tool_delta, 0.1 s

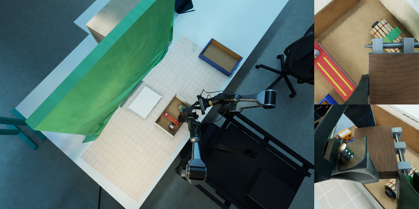R 263 1083 207, -82 54 -18, -21 0 98, 11. L 216 1091 154, -6 90 43, 98 -3 19, 78. Camera 1218, 0 98 21, 100 0 0

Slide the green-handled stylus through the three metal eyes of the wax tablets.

R500500500500500502489 L502494501498501502459
